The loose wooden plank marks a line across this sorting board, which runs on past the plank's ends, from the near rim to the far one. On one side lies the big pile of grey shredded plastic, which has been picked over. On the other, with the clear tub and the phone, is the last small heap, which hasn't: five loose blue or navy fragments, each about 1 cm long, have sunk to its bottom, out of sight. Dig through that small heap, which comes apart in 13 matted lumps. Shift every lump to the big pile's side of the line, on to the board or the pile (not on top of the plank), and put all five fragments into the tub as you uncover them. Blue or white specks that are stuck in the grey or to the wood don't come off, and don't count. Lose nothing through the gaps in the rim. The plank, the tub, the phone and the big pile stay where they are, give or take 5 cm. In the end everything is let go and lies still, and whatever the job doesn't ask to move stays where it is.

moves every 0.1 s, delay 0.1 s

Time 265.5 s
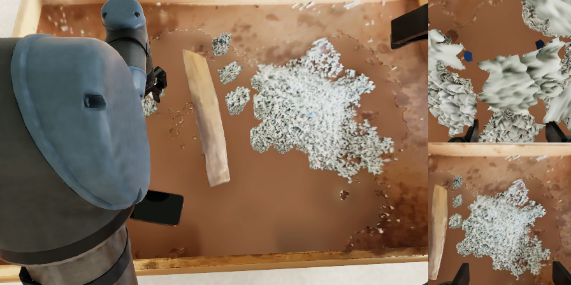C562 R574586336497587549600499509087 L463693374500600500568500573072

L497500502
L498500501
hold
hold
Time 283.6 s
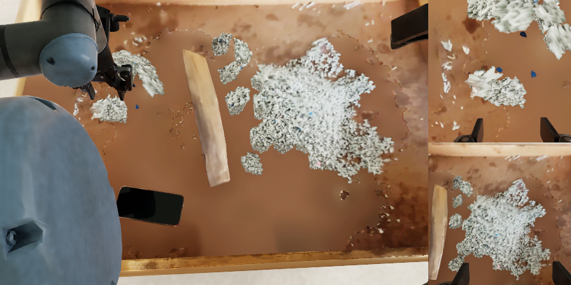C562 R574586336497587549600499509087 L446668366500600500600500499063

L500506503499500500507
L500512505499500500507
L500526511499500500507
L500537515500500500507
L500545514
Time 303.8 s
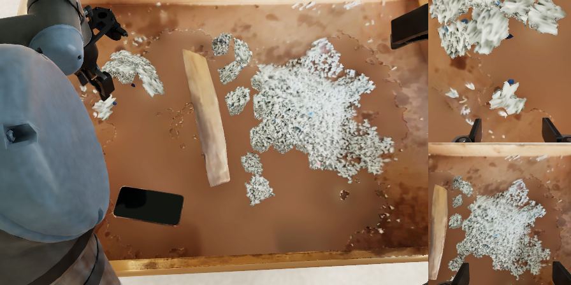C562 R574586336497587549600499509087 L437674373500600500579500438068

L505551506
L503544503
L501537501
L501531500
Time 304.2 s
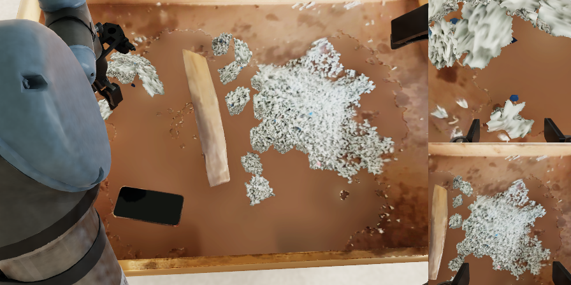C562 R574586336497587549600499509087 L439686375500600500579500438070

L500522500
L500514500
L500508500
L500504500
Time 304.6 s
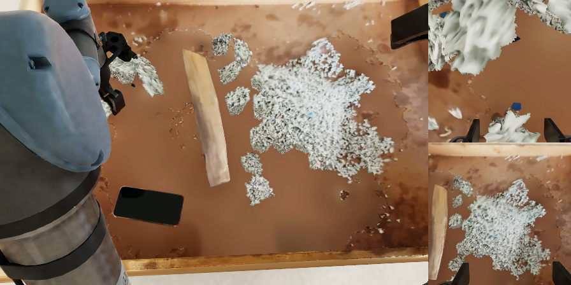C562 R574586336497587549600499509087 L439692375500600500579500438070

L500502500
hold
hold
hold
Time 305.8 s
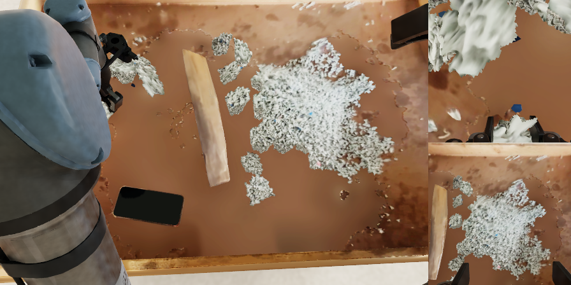C562 R574586336497587549600499509087 L439692375500600500579500438041

L501496499500500500460
L501489499500500500461
L501489499500500500462
L501490500
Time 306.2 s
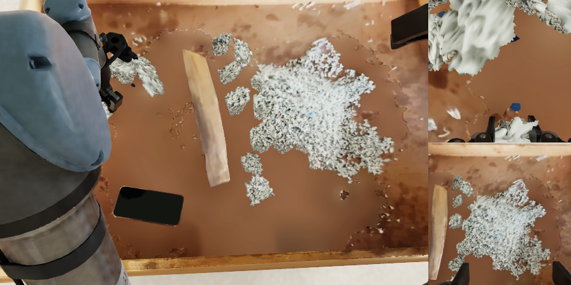C562 R574586336497587549600499509087 L439691375500600500579500438038

L500493500
L500495501
L500497501
L500498501500500500466
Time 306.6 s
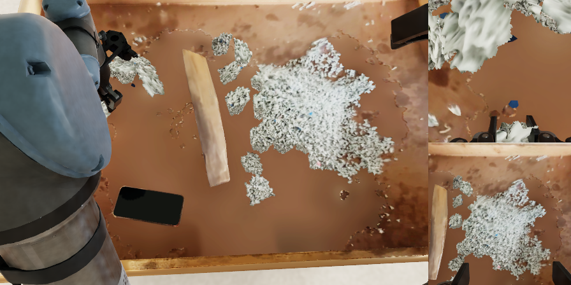C562 R574586336497587549600499509087 L439690375500600499579500438034

L500498501500500500467
L500499501500500500469
L500491500500500500471
L500484500500500500472
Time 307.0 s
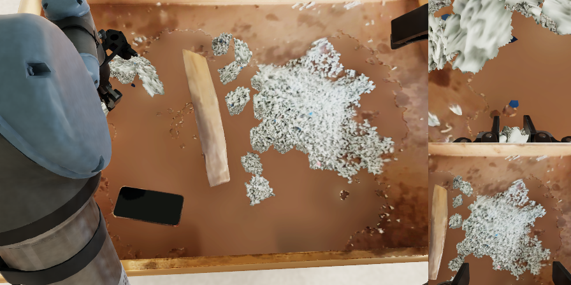C562 R574586336497587549600499509087 L439689375500600499579500438029

L500465500500500500472
L500449500
L515436506
L530429513
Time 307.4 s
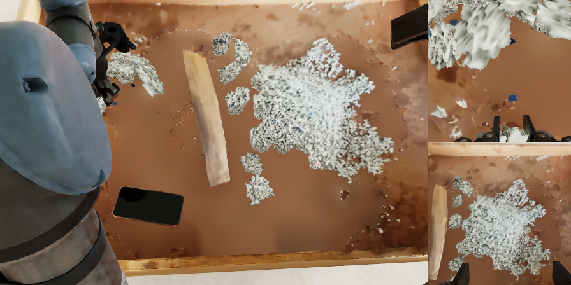C562 R574586336497587549600499509087 L439682375500600499579500438028

L555444524
L574461533
L589479539
L598491543
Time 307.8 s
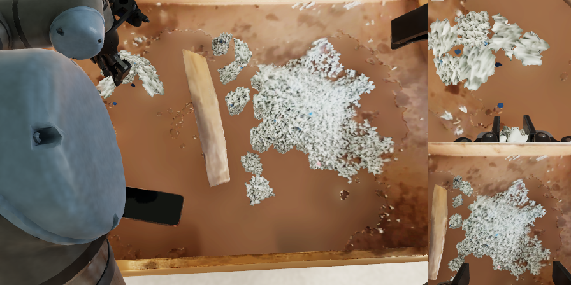C562 R574586336497587549600499509087 L450668380500600500579500438028

L603498544
L605502545
L606503546
L606504546
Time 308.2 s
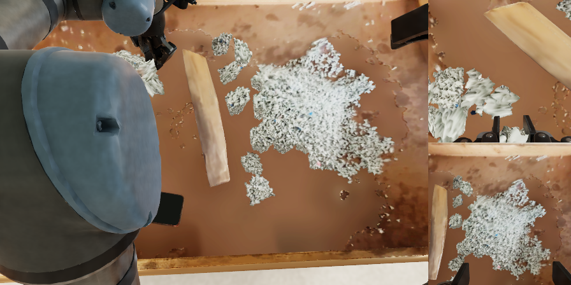C562 R574586336497587549600499509087 L474666391500600500579500438028

L607504546
L607505546
L607505546
L607505545
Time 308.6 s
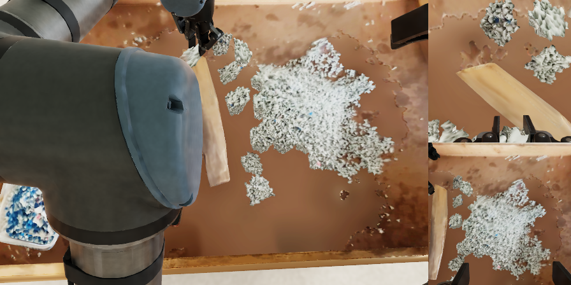C562 R574586336497587549600499509087 L500666403500600500579500438028

L606505545
L606505545
L599520542
L591535538
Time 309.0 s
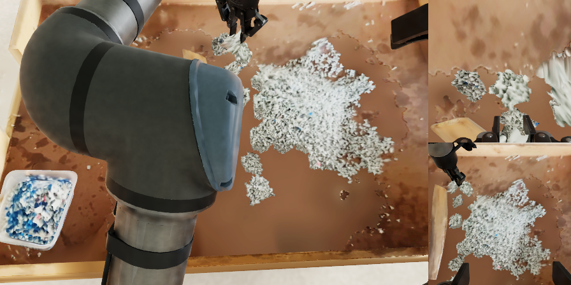C562 R574586336497587549600499509087 L525666415500600500579500438028

L567551527
L544563517
L525559509
L513551504
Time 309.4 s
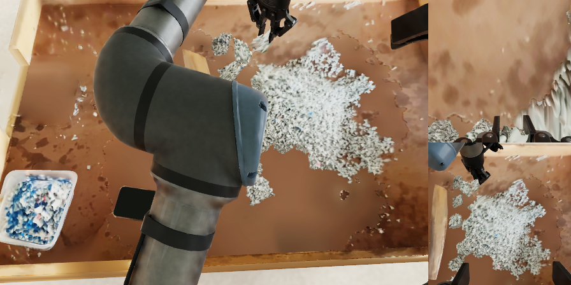C562 R574586336497587549600499509087 L543676422500600500579500438028

L506536502
L503524500
L501516499
L500510499
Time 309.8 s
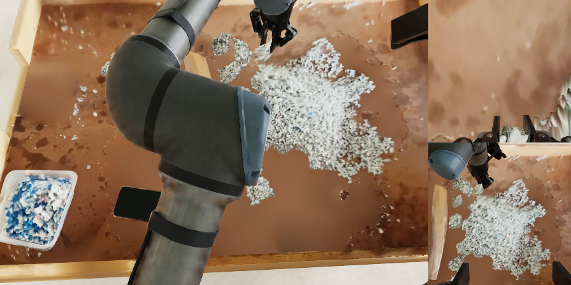C562 R574586336497587549600499509087 L545685423500600500579500438028

L500507499
L500506499
L500505499
L500503500
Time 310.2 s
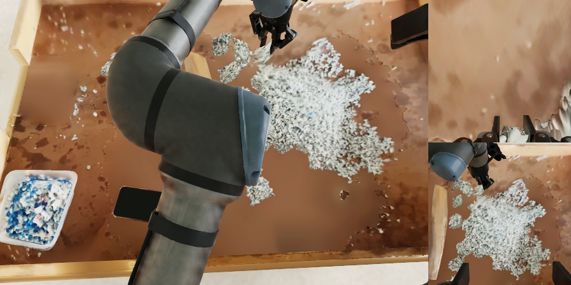C562 R574586336497587549600499509087 L545686423500600500579500438028

hold
hold
hold
hold
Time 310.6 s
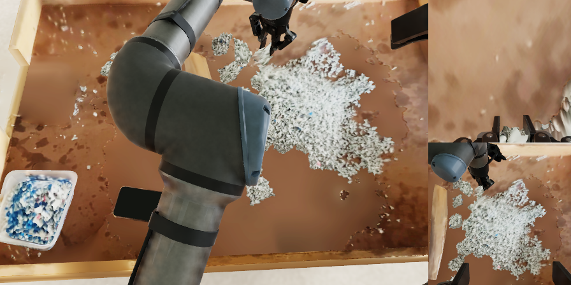C562 R574586336497587549600499509087 L545687423500600499579500438028

hold
hold
hold
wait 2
L500499500501500500518
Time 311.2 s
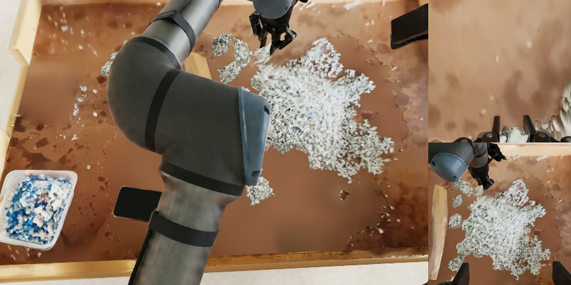C562 R574586336497587549600499509087 L545687423500600499579500438028

L500499500501500500518
L500491500501500500518
L500483500501500500518
L497463499500500500518
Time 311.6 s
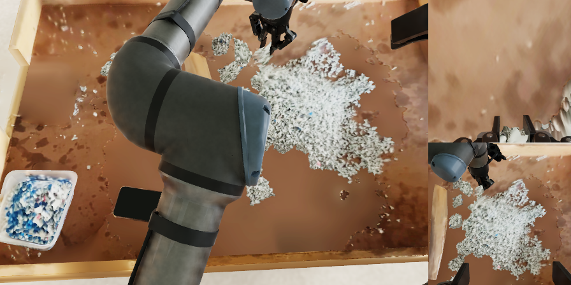C562 R574586336497587549600499509087 L545686423500600500579500438035

L494446498
L471444496500504500500
L448447493500508500500
L425462490500514500500
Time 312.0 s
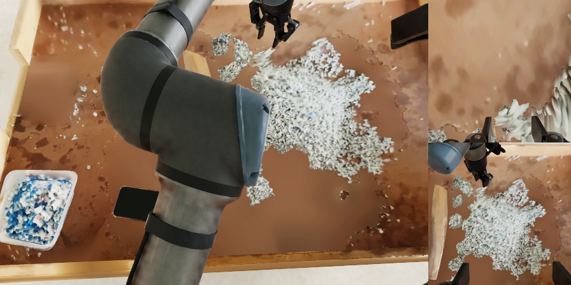C562 R574586336497587549600499509087 L543676423500600500578500438046

L409477487500518500500
L399487485500522500500
L394494484500525500500
L392497483500528500500
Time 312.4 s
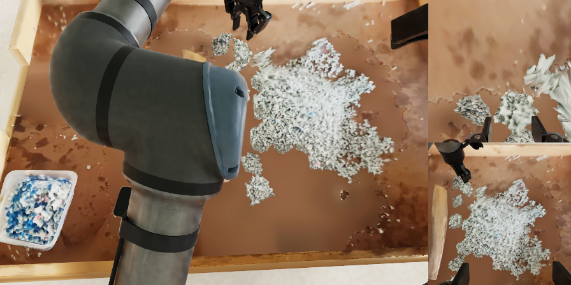C562 R574586336497587549600499509087 L523669420500600500569500427046

L391498483500530500500
L391499483500532500500
L391499483500533500500
L391499484500534500500
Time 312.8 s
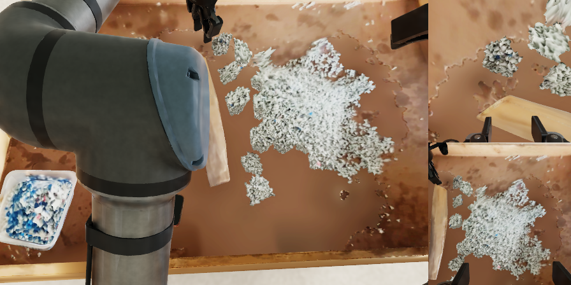C562 R574586336497587549600499509087 L496668416500600500549500413046

L391499484500534500500
L391499484500533500500
L391499484500532500500
L391499484500530500500
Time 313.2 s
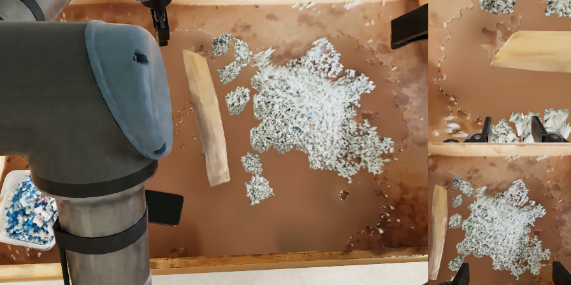C562 R574586336497587549600499509087 L470668413500600500523500403046

L391499484500529500500
L396499484500525500500
L402499485500522500500
L420499488500516500500
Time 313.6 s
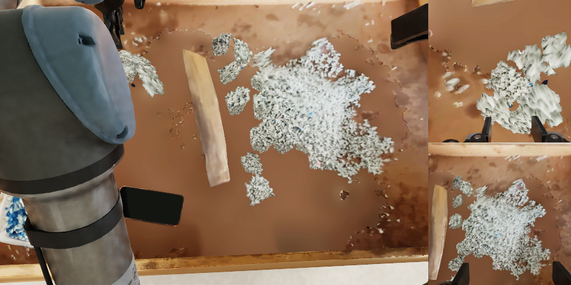C562 R574586336497587549600499509087 L444668409500600500499500400046

L436499490500512500500
L458500493500507500500
L474500496500504500500
L486500498
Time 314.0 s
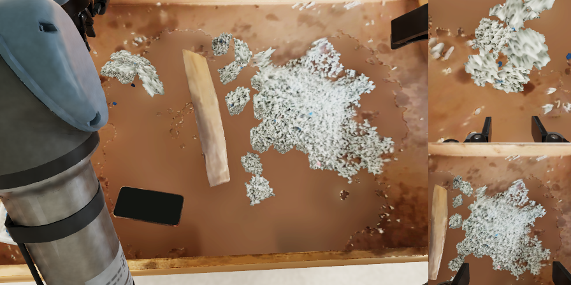C562 R574586336497587549600499509087 L428668406500600500487500401046

L493500499
L497500500
hold
hold
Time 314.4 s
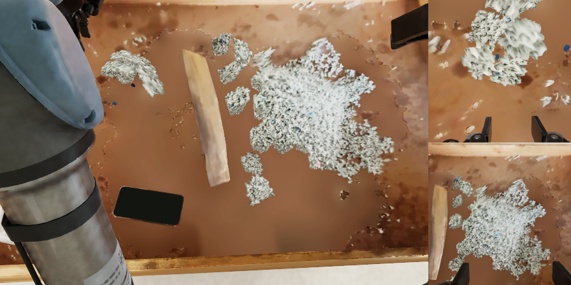C562 R574586336497587549600499509087 L425668406500600500486500401046

hold
hold
L505505500500500500515
L509510499500500500515
L513525499500500500515
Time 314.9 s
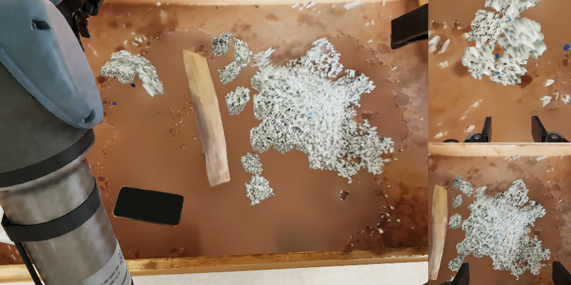C562 R574586336497587549600499509087 L425668406500600500486500401046

L516539498500500500515
L513551498500500500510
L509558499
L506555499
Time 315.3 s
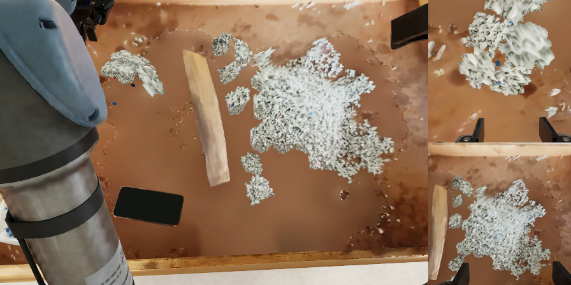C562 R574586336497587549600499509087 L428675406500600500486500401061

L504551499
L506542499
L509535498
L515525497
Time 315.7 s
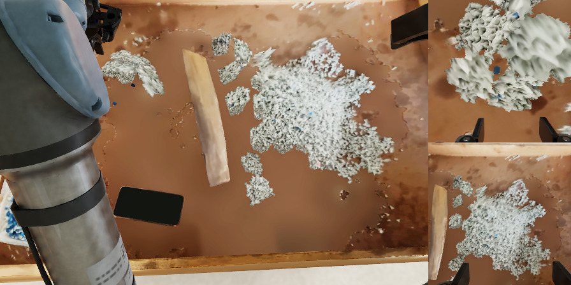C562 R574586336497587549600499509087 L429687406500600501486500401061

L521516496
L524510496
L525506496
L520504496
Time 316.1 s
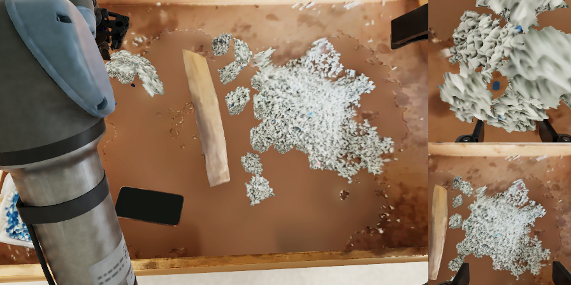C562 R574586336497587549600499509087 L433692405500600501486500401061

L514503497
L508501498
L504500499
L502500500
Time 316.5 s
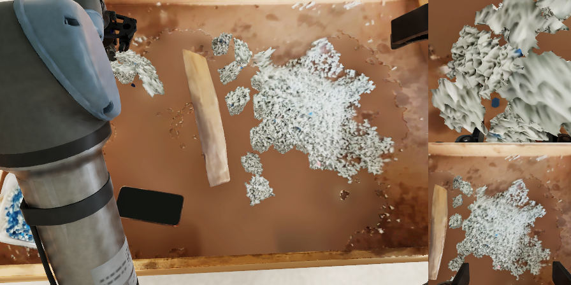C562 R574586336497587549600499509087 L437692405500600500486500401061

hold
hold
L500501500500500500460
L500501500500500500460
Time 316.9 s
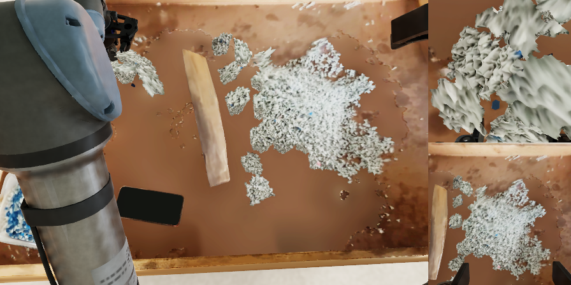C562 R574586336497587549600499509087 L437692405500600500486500401061

L500501500500500500460
hold
L500501500500500500460
L500501499499500500460
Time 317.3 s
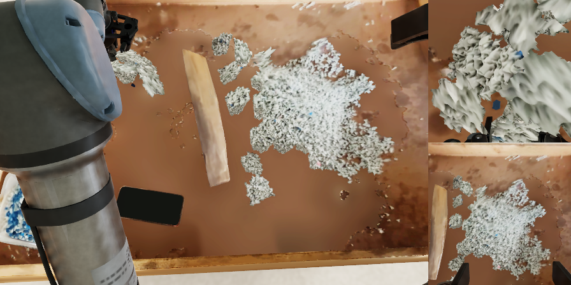C562 R574586336497587549600499509087 L437692405500600501486501401043

L500501499499500500460
L500501499499500500460
L500501499500500500460
hold
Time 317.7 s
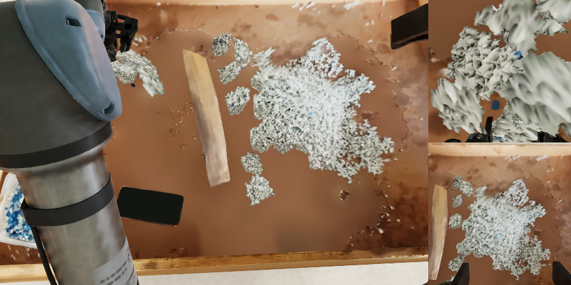C562 R574586336497587549600499509087 L437692405500600500486500401043

hold
L500493500
L500486500
L500469500
L500453500
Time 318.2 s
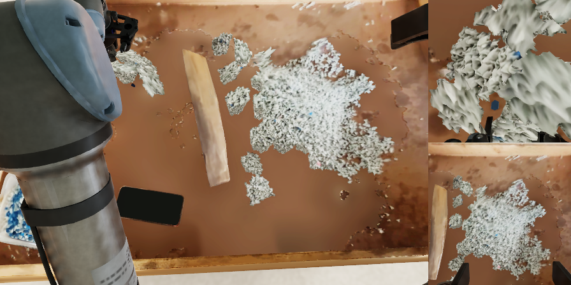C562 R574586336497587549600499509087 L437692404500600500486500401043

L506433499
L513419496
L536428488
L558442480
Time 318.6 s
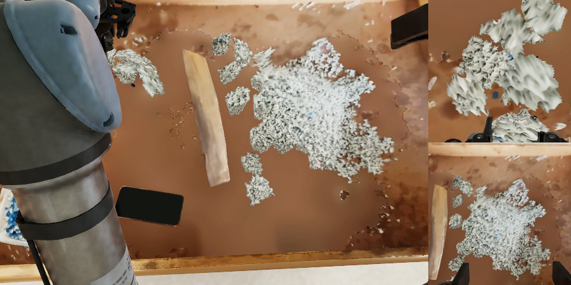C562 R574586336497587549600499509087 L439678404500600500486500401043

L577461474
L590476469
L597486466
L600491464
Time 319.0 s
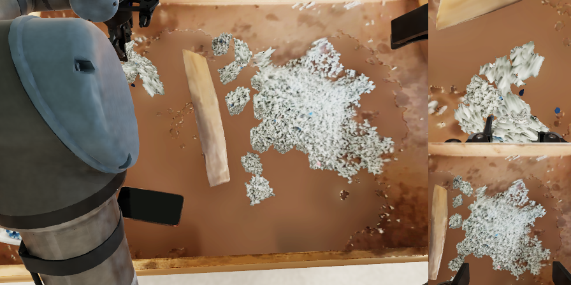C562 R574586336497587549600499509087 L455668398500600500486500401043

L601493464
L602494464
L602495464
L602495464
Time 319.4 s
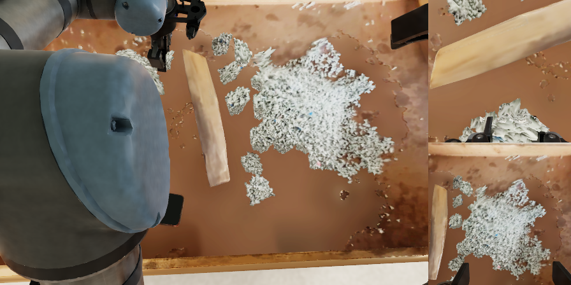C562 R574586336497587549600499509087 L480666390500600500486500401043

L602495463
L602495463
L602495463
L603495463
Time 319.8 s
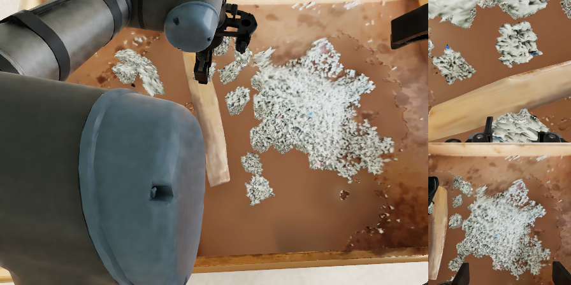C562 R574586336497587549600499509087 L504666381500600500486500401043

L601497465
L600500465
L584509470
L569519476
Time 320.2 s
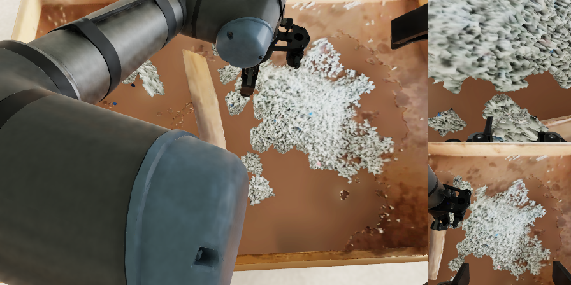C562 R574586336497587549600499509087 L529665373500600500486500401043

L547523484
L530525490
L517519495
L509512498
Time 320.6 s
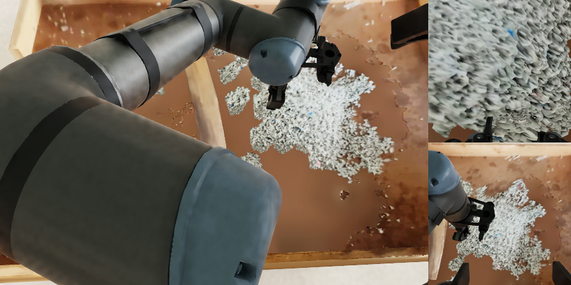C562 R574586336497587549600499509087 L542670368499600500486500401043

L504507499
L502503500
hold
hold
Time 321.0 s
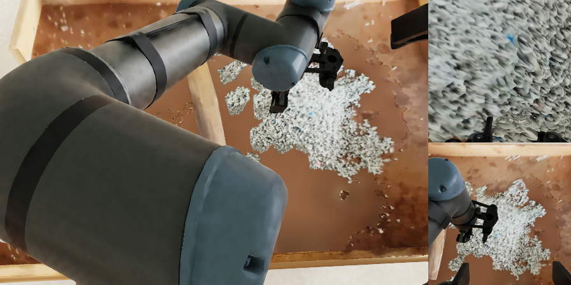C562 R574586336497587549600499509087 L544673367500600500486500401043

hold
L500499500500500500518
L500498500500500500518
L500491500500500500518
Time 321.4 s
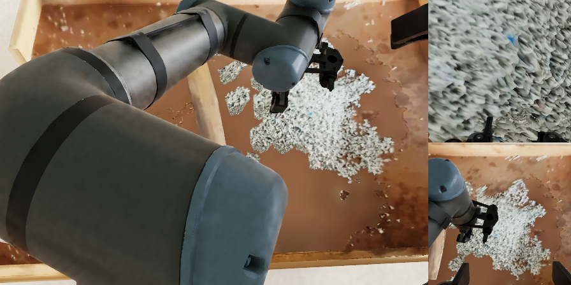C562 R574586336497587549600499509087 L544673368500600500486500401043

L500484500500500500518
L497464500500500500518
L495446501500500499506
L471447503500498499500
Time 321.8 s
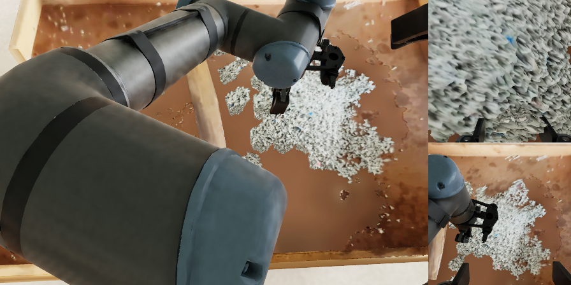C562 R574586336497587549600499509087 L544669367499600500486500401061

L447453505500496499500
L425471507500493500500
L409487507500490500500
L401499508500487500500
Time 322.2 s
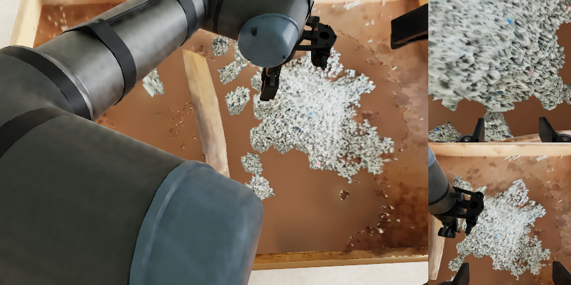C562 R574586336497587549600499509087 L533658369500600500489500401060

L396506508500485500500
L394509509500483500500
L393511508500482500500
L393512508500482500500
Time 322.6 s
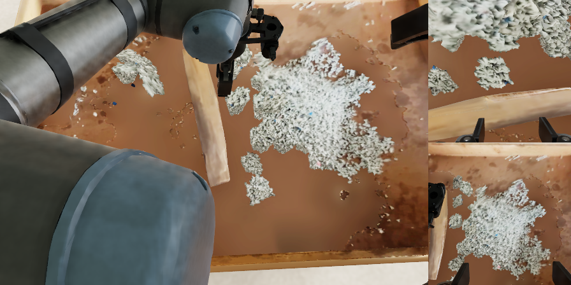C562 R574586336497587549600499509087 L509659371500600500501500400060

L392512508501481500500
L392512508501481500500
L392512509501482500500
L392512509500483500500
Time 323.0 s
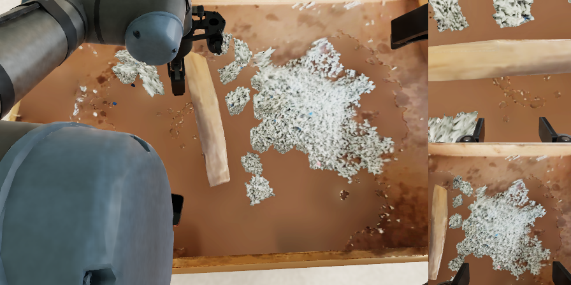C562 R574586336497587549600499509087 L483663373500600500517500401060

L392513509500483500500
L398512508500486500500
L404511507500487500500
L422510506500491500500
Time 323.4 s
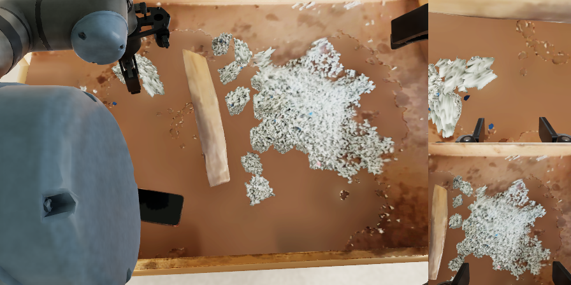C562 R574586336497587549600499509087 L457665375500600500530500405060

L437508504500493500500
L458506503500496500500
L474503501
L486502501
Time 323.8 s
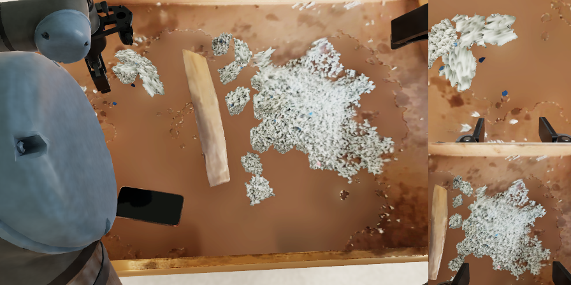C562 R574586336497587549600499509087 L441667376500600500537500407060

L493501500
L497500500
hold
hold
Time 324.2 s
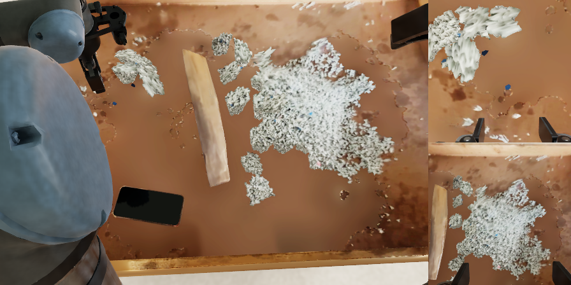C562 R574586336497587549600499509087 L439668377500600500537500407060

hold
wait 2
L505506502500500500468
L510511504500500500468
L513526505500500500468
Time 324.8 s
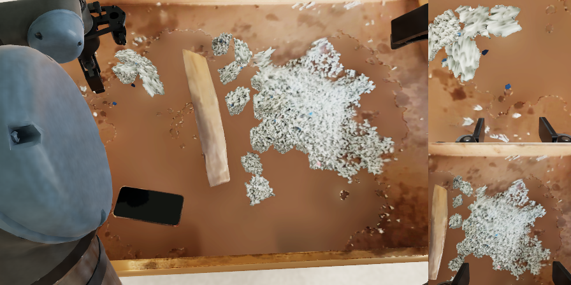C562 R574586336497587549600499509087 L439668377500600500537500407060

L516540506
L512552504500500500475
L509559503500500500490
L505554501
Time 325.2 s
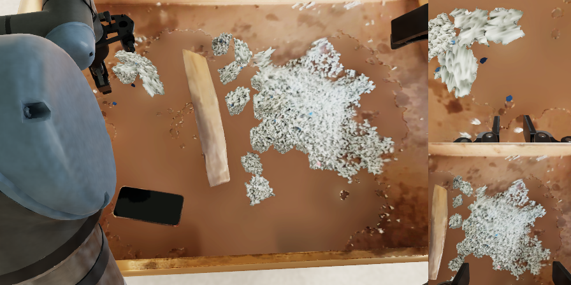C562 R574586336497587549600499509087 L442676378500600500537500407028

L503547501
L502537500
L501529500
L501520500
